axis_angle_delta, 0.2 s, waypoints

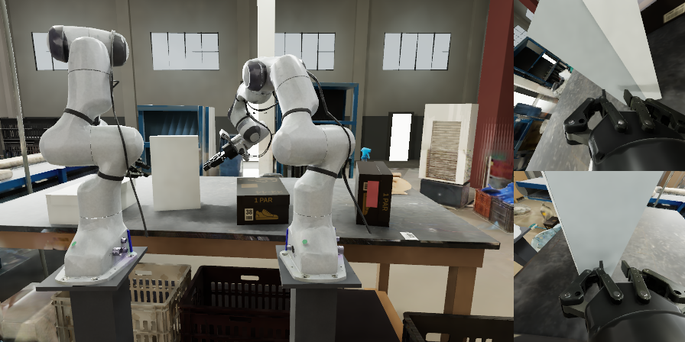R 605 88 175, -9 83 -55, 99 14 5, 44. L 550 351 168, 49 -74 -47, -78 -14 -61, 44. Camera -883 -130 437, 98 -2 -19, -2 -100 0

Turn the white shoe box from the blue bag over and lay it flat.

right position: -1.4 0.1 -1.3; rotation: 0.06 -1.00 0.03 26.4; gripper: 4.4
left position: -0.4 -0.5 -0.3; rotation: 0.20 -0.98 0.01 23.6; gripper: 4.4
